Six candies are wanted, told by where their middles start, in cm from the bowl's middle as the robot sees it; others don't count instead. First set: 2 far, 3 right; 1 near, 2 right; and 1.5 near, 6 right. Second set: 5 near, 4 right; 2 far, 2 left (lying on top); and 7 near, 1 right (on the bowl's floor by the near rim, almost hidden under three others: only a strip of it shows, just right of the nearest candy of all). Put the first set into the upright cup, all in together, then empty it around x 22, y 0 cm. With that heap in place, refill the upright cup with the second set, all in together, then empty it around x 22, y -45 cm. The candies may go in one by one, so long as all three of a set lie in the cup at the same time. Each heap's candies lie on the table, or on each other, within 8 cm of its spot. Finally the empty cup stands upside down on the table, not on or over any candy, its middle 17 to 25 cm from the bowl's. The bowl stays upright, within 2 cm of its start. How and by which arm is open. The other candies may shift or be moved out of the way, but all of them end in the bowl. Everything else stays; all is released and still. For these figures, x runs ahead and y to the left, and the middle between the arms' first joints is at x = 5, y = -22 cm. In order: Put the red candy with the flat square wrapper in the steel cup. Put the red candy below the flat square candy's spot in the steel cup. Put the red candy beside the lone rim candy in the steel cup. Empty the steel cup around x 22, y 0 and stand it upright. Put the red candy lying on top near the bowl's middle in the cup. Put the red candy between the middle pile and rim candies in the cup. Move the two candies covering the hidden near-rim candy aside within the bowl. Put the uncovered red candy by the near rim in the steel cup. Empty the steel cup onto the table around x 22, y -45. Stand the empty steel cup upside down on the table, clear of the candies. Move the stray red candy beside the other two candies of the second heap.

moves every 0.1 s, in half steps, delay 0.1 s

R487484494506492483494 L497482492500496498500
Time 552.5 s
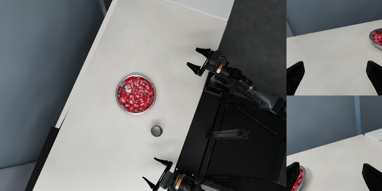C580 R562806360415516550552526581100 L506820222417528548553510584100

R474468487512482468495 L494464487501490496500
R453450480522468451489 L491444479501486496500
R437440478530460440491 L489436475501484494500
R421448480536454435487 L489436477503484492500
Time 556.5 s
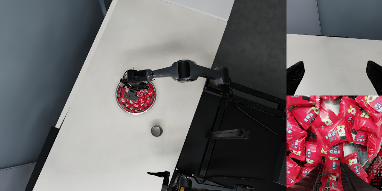C580 R487860330502600501404502528030 L501779208410538520522500598100

R496512499
R498506498
R500506498
R500506498
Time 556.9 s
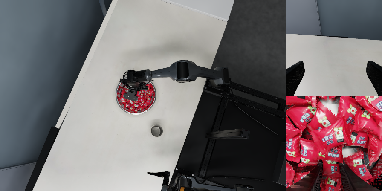C580 R487861330502600501404502528030 L501779208410538520522500598100

R500506498
R500504500
R500504500
R500504500
R502504498
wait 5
R502502500500500500470
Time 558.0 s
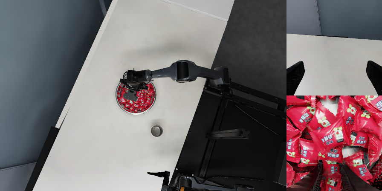C580 R487861330502600501404502529030 L501779208410538520522500598100

R502502500500500500471
R502502500500500500473
R500502502500500500474
R500502500500500500474
R500476500501500504490
R500452500499500510490
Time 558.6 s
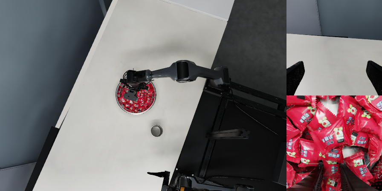C580 R487861330502600501404502529027 L501779208410538520522500598100

R500410500498500518490
R494368497499500526490
R498352468498500531490
R512358440496502529490
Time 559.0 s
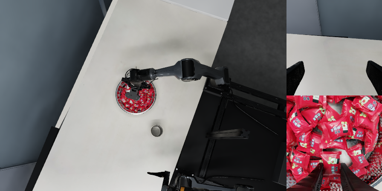C580 R489848329494600501404494529027 L501779208410538520522500598100

R534398405494504519490
R547430383493504511490
R554450372493506505490
R556456372492506503490
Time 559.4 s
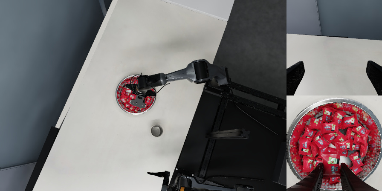C580 R495838314489599499405490530027 L501779208410538520522500598100

R554454372491508505490
R556454374491508505490
R556454372490508503490
R556456372490508503490
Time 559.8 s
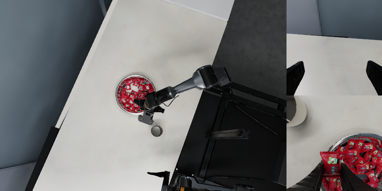C580 R505835292490599496406492533027 L501779208410538520522500598100

R555472380494506501490
R551484384496506499490
R537498414497506496490
R525512442501506496490
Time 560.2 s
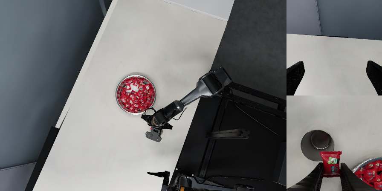C580 R516835270491599494407494536027 L501779208410538520522500598100

R510504472
R499490490
R492480497
R490478499
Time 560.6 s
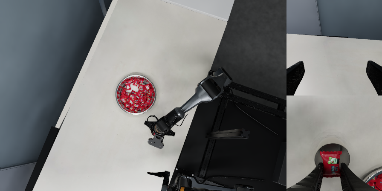C580 R518838267493600495407496538027 L501779208410538520522500598100

R492478499
R492478501
R494482501
R496486501
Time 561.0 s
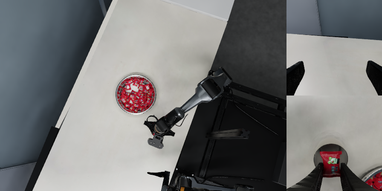C580 R518837267493600495407495537027 L501779208410538520522500598100

R498490500
R498492500
R498494500
R498496500
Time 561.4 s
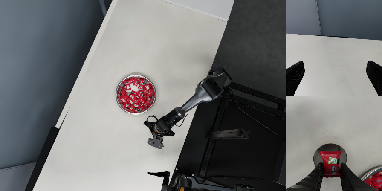C580 R517836267492600495407495537027 L501779208410538520522500598100

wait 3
R500516502502500498490
R503530504503500494490
R504546503507500491490
R505558505509500489490
R504560503509500489490
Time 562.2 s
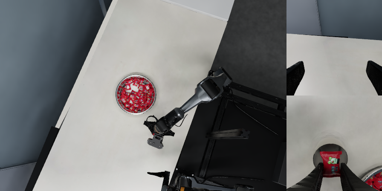C580 R518840267495600497407496537027 L501779208410538520522500598100

R502552502507500491490
R502536500505500493514
R502522500503500496505
R502514500
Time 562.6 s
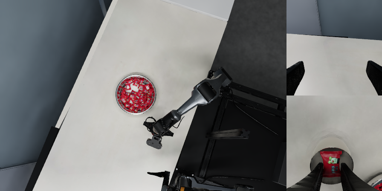C580 R518845267498600500407498537031 L501779208410538520522500598100

R500512500
R502512500
R502514502
R502512502
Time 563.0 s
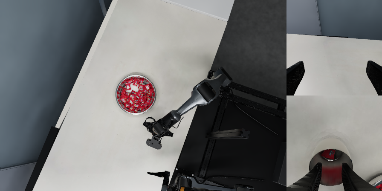C580 R518846267498600500407498537032 L501779208410538520522500598100

R502508502
R502504500
hold
hold
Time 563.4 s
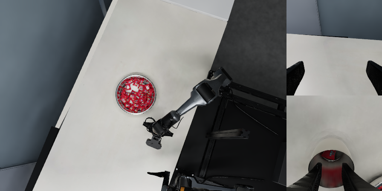C580 R518846267499600500407499537032 L501779208410538520522500598100

R500478500497500504500
R500454500493500509500
R490432519490500513500
R481416537488502516500
R462442576493502511500
R449474604499502506500
